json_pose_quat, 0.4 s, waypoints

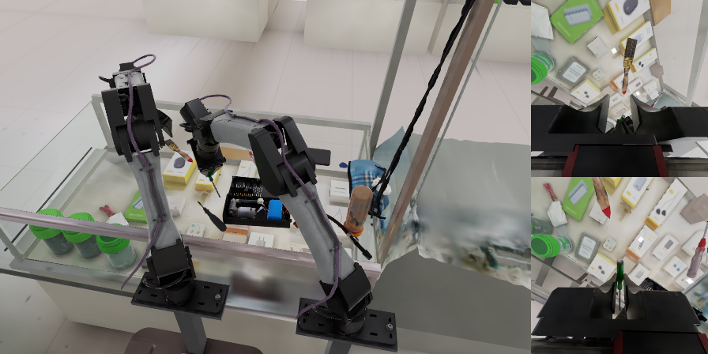R 369 230 47, 43 31 -85, 57 -82 -1, 12. L 440 390 93, 40 5 -92, 81 -49 33, 41. Camera -370 -74 774, 71 13 -69, 18 -98 0
{"right": {"position": [0.369, 0.230, 0.047], "rotation": [0.087, -0.917, -0.287, -0.263], "gripper": 0.012}, "left": {"position": [0.440, 0.390, 0.093], "rotation": [0.083, 0.841, 0.500, 0.188], "gripper": 0.041}}

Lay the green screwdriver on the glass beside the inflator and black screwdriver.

{"right": {"position": [0.368, 0.238, 0.027], "rotation": [0.081, -0.916, -0.302, -0.253], "gripper": 0.000}, "left": {"position": [0.444, 0.389, 0.121], "rotation": [0.096, 0.833, 0.497, 0.222]}}
